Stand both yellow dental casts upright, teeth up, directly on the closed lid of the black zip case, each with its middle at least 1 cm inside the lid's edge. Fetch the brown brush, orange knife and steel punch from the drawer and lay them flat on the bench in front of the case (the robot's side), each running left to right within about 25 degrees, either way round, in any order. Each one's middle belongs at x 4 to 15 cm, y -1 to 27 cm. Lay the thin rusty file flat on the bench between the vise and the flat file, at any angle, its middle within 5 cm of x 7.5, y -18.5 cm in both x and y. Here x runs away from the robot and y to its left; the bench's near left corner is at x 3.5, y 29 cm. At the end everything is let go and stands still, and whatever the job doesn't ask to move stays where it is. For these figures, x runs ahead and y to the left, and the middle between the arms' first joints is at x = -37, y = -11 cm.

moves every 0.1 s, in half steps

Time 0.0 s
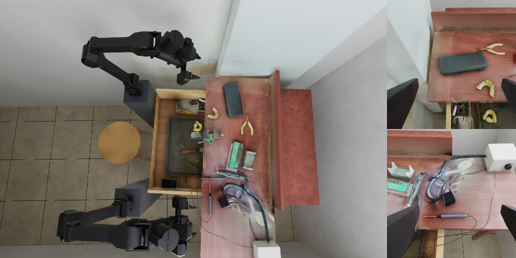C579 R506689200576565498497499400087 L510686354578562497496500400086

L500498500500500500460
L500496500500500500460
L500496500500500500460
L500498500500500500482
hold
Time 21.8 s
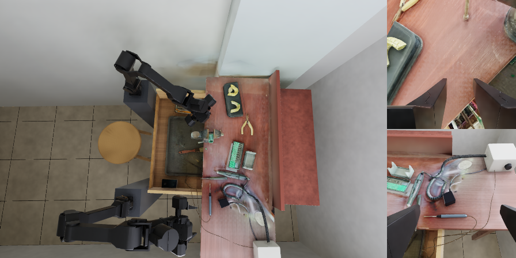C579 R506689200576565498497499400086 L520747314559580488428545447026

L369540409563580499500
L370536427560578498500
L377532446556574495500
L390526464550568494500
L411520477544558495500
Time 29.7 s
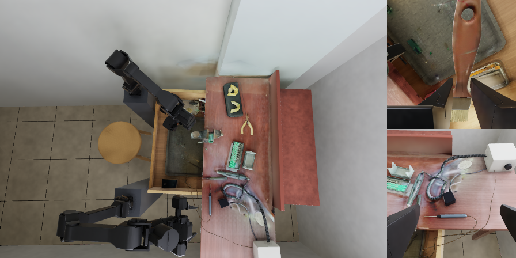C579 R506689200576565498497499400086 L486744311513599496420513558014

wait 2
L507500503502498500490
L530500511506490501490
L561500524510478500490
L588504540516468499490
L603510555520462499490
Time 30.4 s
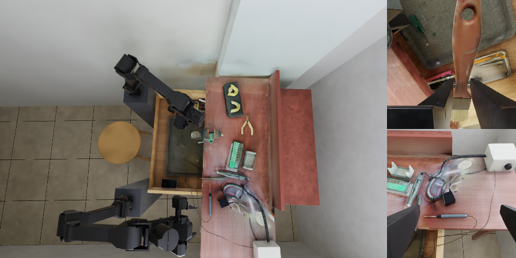C579 R506689200576565498497499400086 L500744317513599507411508545014

L609516569522458500490
L607522581522456500490
L601528590522456500490
L585530593522460500490
L567528586520466501490
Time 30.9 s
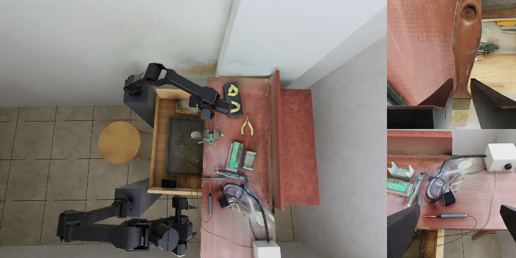C579 R506689200576565498497499400086 L524751338506596529401503511014

L548524569514474502490
L529516542508486501490
L511506516
hold
hold
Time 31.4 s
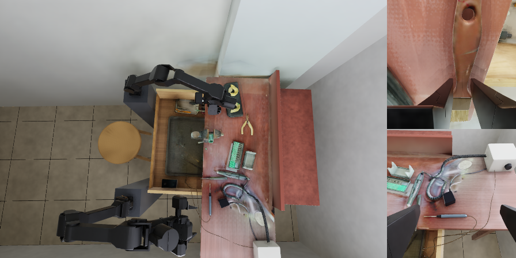C579 R506689200576565498497499400086 L529754345502594534400501502014

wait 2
L500504498
L500508498
L500508500
L500510500
L500510500
L500510500
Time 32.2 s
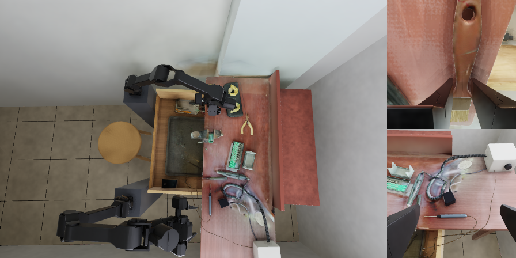C579 R506689200576565498497499400086 L529756345502594534400502502014

L500510500
L502510500
L500512500
L500510500
L500500500
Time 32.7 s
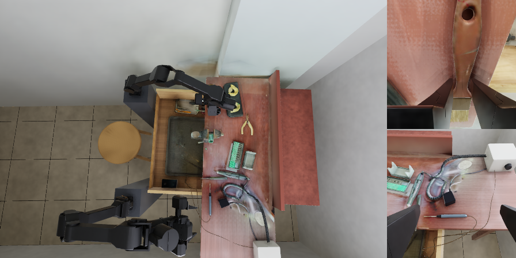C579 R506689200576565498497499400086 L529757345503594535400502503014

hold
hold
hold
hold
L500500500500500498514
L500500500500500498512
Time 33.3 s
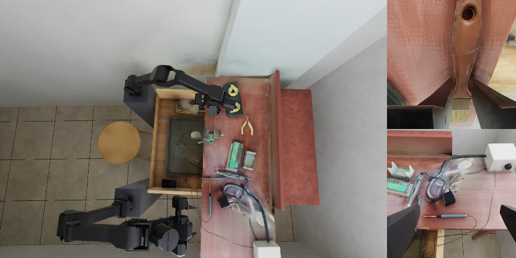C579 R506689200576565498497499400086 L529757345504594535400503503021

L491468495500500500511
L481434493
L489438494497502484540
L500460498492506467540
L498478502491508459540
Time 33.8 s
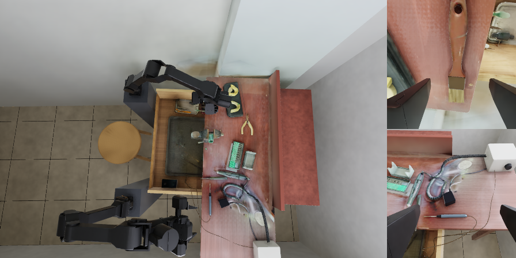C579 R506689200576565498497499400086 L527747343516594531401516504067

L490476504493508459524
L479474506493508461510
L473474507491508461500
L481484505494504477500
L492494501499502492500
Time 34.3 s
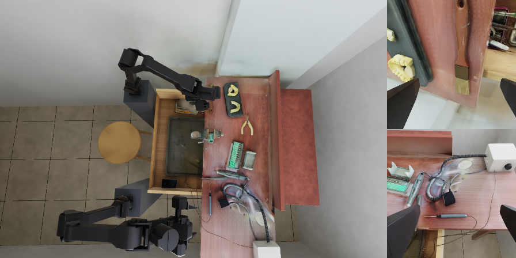C579 R506689200576565498497499400086 L523742345544587524410543508084

hold
hold
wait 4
L489512498501502504500
L458548491502508514500
L420584483506514525500
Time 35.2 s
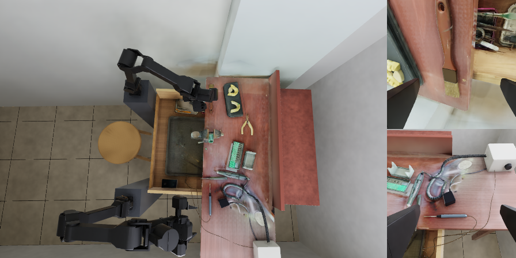C579 R506689200576565498497499400086 L517748344539589524408537511084

L396600485507518531500
L397588491507518529500
L426560496504512522500
L469522497501506508500
L494504499
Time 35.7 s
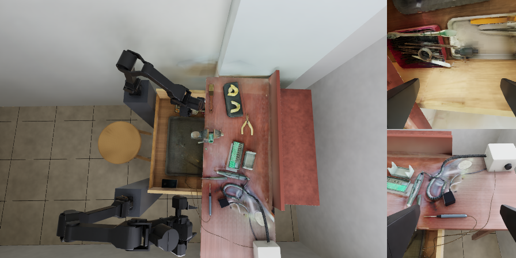C579 R506689200576565498497499400086 L500763342526594524405521522084

hold
hold
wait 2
L496522501497500505500
L482574503487500518500
L461628507477500530500
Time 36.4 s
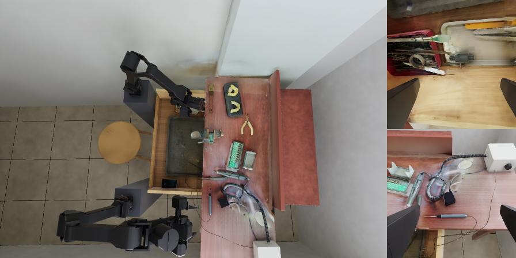C579 R506689200576565498497499400086 L499768342522595521404517522084

L439652508467500534500
L432634506467498530500
L449586501475498520500
L479534497489498508500
L498506498
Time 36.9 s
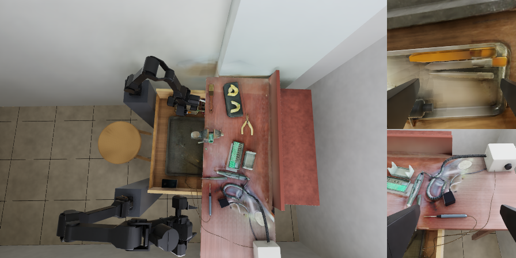C579 R506689200576565498497499400086 L487794344501600500402501519084

hold
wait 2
L500504498500502500500
L498508498500504500500
L499510496500506500500
L499508496
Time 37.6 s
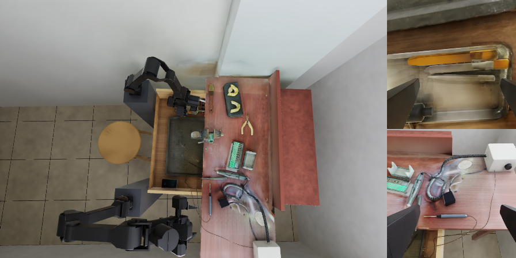C579 R506689200576565498497499400086 L486795343501600500402501520084

L502508498
L502508500
L502510500
L502510500
L502508500
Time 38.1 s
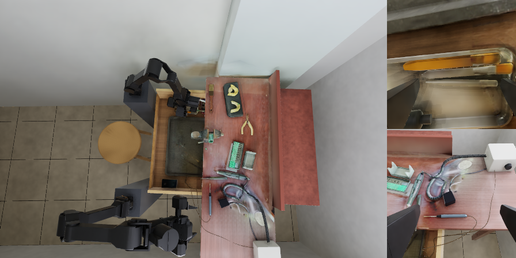C579 R506689200576565498497499400086 L486798343501600500402501521084

L502508500
L502510500
L502510498
L500500500
L500500500
L500500500
L500498500
L500496500
hold
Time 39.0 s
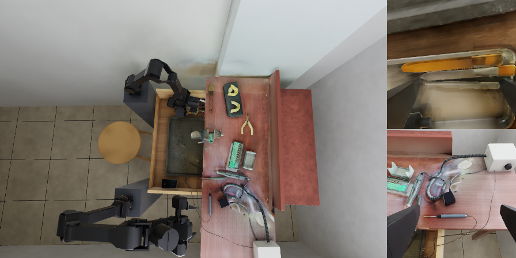C579 R506689200576565498497499400086 L486799343501600500402501521084

L500500500500500500494
L500504500500500500494
L500502500500500500488
L500502500500500500488
L500500500500500500488
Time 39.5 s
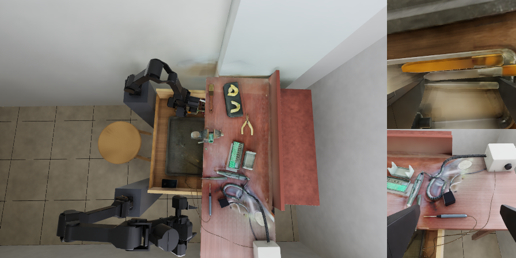C579 R506689200576565498497499400086 L486799343501600500402501521073

L500500500500500500488
L500500500500500500488
L498500500500500500488
L500500500500500500494
L500466500500500500494
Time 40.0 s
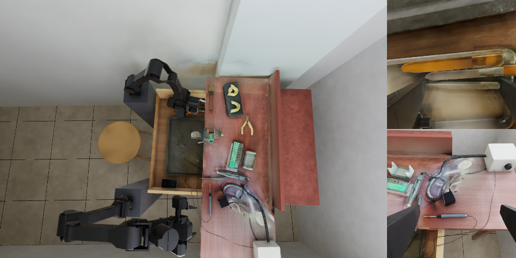C579 R506689200576565498497499400086 L486799343501600500402501521071

L502432500500500500494
L516416489499484496504
L531418480501468492500
L540420475500458490500
L539422477501458492500
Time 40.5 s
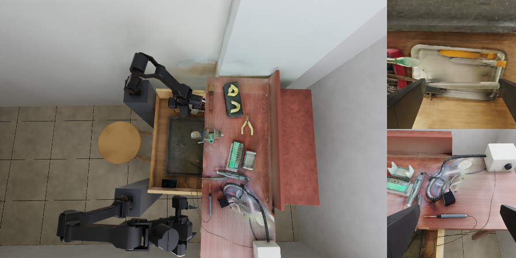C579 R506689200576565498497499400086 L491781340505600501400505504071

L537428479501458492500
L535432480501460492500
L535438482501460492500
L533440482501460492500
L531446482501460492500
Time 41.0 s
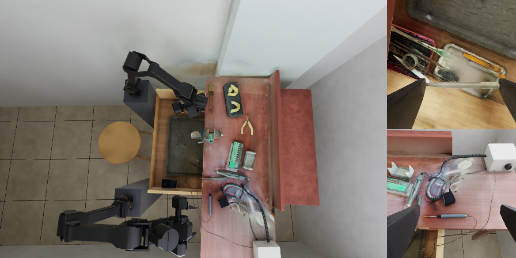C579 R506689200576565498497499400086 L501763335511599505407512466071

L531448482500460490500
L530454485500458490500
L528456487501458492500
L528462487501460492500
L528466487501460492500
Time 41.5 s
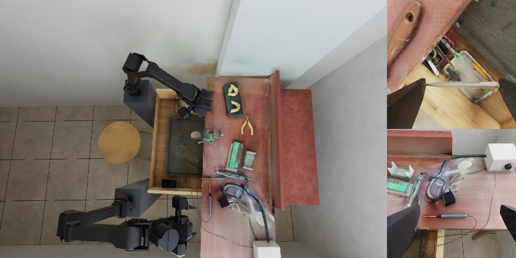C579 R506689200576565498497499400086 L508752331516598511426519436071

L527470489501460492500
L525474490501458492500
L515486495501474494500
L506494499500492498500
hold
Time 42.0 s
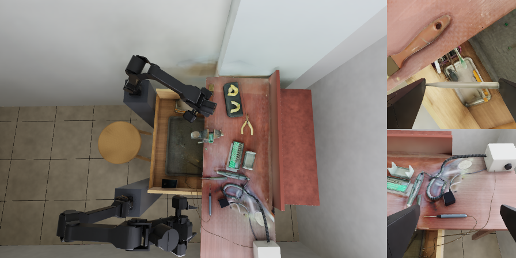C579 R506689200576565498497499400086 L511748330517597515442523422071

hold
hold
hold
L510500496498494498500
L531504493493482495500
L559506488485466493500
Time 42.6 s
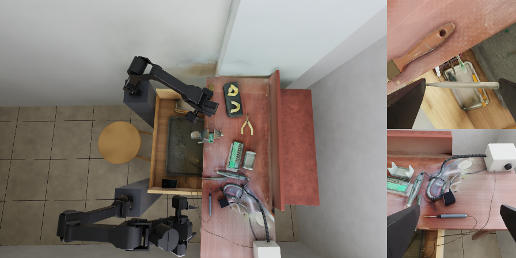C579 R506689200576565498497499400086 L516749328518597514449521417071

L583508486478454492500
L595510486474446492500
L595516488474446492500
L586518493474450492500
L569516498479458494500
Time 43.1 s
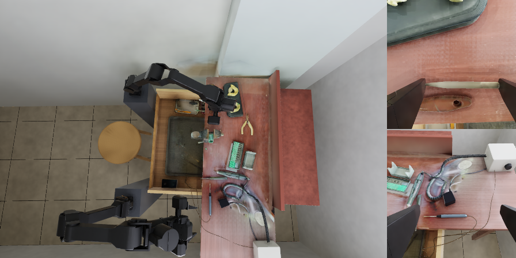C579 R506689200576565498497499400086 L535753326521598503487506401071

L544510499487474496500
L518504501496490499500
hold
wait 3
L500504500
L500506500
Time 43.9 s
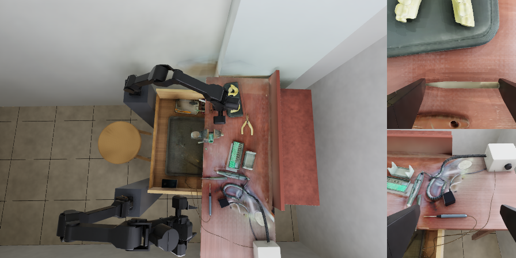C579 R506689200576565498497499400086 L541754326522598500499500400071

L498510498
L500510498
L500510500
L500510500
L500510500
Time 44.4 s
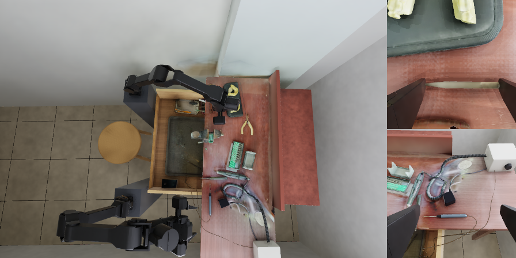C579 R506689200576565498497499400086 L541756326522598500499500400071

L498510500498500502500
L498510500
L500510500
L500500500
L500500500
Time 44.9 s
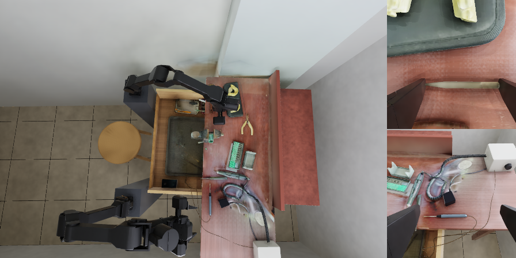C579 R506689200576565498497499400086 L541757326522598499499500400071

hold
hold
hold
L500502500500500498516
L500502500500500498516
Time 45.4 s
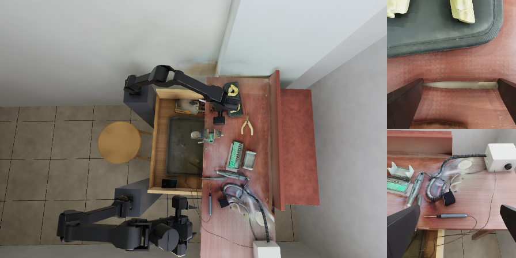C579 R506689200576565498497499400086 L541757325522598499498499400075

L496466501500500500511
L492434503
L467428498501510492500
L442440496499520482500
L430452494498526478460
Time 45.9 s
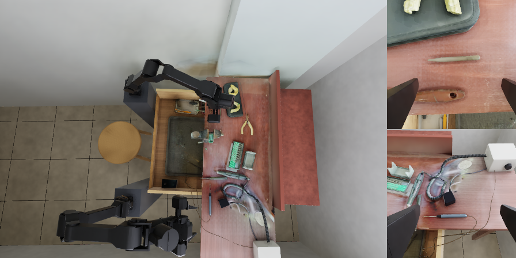C579 R506689200576565498497499400086 L533745325528596497490499401078

L430454496498526478460
L435454497498526478460
L435458499498526478460
L462476500498516486473
L486490500499504496487
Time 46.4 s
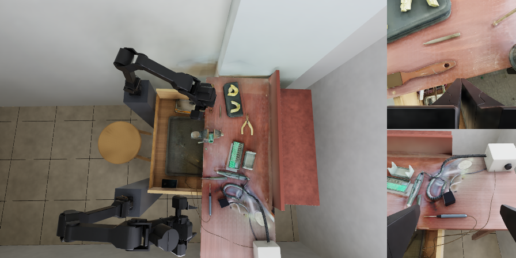C579 R506689200576565498497499400086 L520735325542590488471501404000

L500500500
hold
hold
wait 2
L496532499505496503500
L481612497515486514500
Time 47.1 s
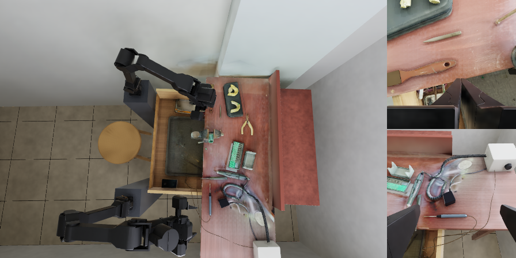C579 R506689200576565498497499400086 L520736325541591489473501404000

L450704503530474523500
L408750522543468525500
L378736543548470518500
L376680556544476511500
L412604545531486503500
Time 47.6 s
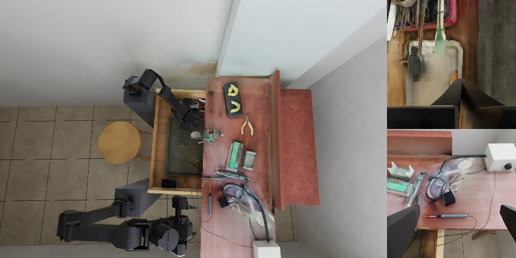C579 R506689200576565498497499400086 L498788332524593529493531405000

L463540523514494500500
L493508505
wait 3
L502504502
L503506506
L503506506
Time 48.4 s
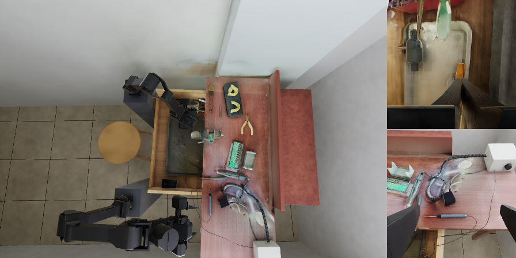C579 R506689200576565498497499400086 L494794335524591535496537407000

L503506504
L503508506
L501508506500502502500
L500508502
L498510500
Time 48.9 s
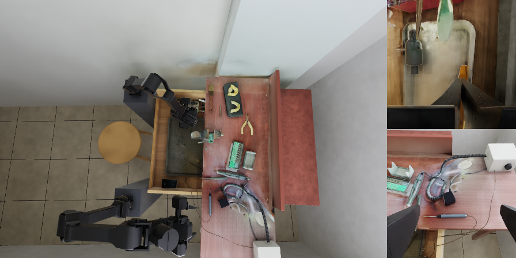C579 R506689200576565498497499400086 L494796336523591535495537407000

L500510500
L500500500
L500500500
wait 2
L500504500
L502504502
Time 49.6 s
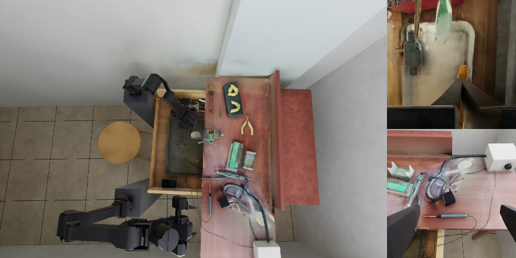C579 R506689200576565498497499400086 L494796336524591535495537407000

L511504502
L515504504
L515502504
L511502506
L508504509
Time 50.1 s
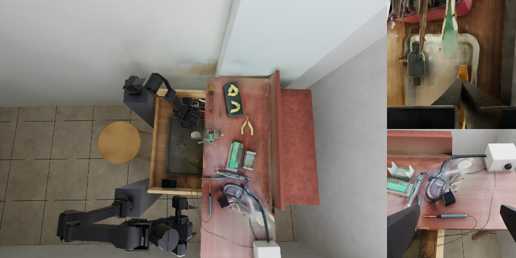C579 R506689200576565498497499400086 L498796337524590535495537407000

L506504509
L504504510
L501504506
L498504502
L498496502
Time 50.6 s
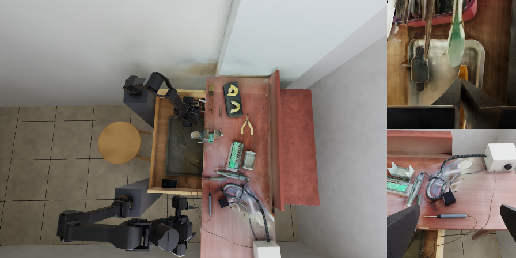C579 R506689200576565498497499400086 L499796338524591535495537407000

L498488500
L495486493497502505517
L495482485493502507517
L500488486495502505514
L499496494
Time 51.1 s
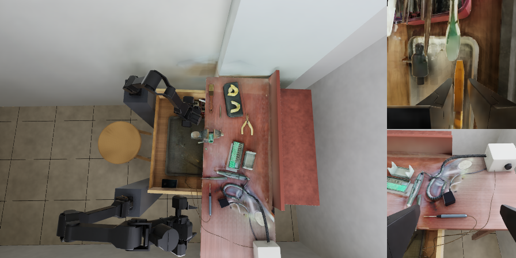C579 R506689200576565498497499400086 L498793337521592532493534406016

hold
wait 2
L502504502
L503508504500502500500
L503508504500504500500
L500506502
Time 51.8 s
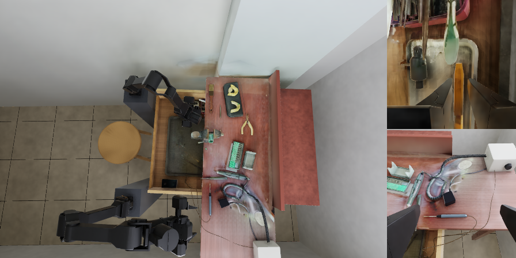C579 R506689200576565498497499400086 L499794337522592531491534406016

L498506502
L499508504
L501510504
L501510504
L500510502
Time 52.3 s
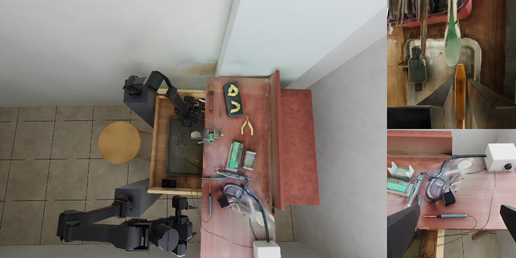C579 R506689200576565498497499400086 L499796338522592531491534406016

L502510502
L502508502
L502508502
L500500500
L500500500
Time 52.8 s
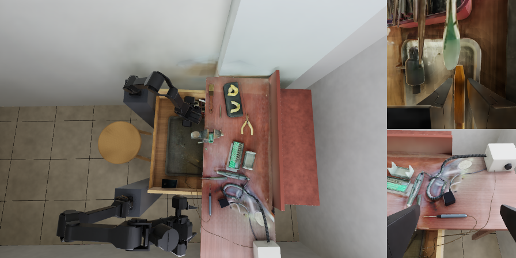C579 R506689200576565498497499400086 L499797338522592531491534406016

L500500500
hold
L500502500500500500484
L498504500500500500484
L498502500500500500493
L500502500500500500493
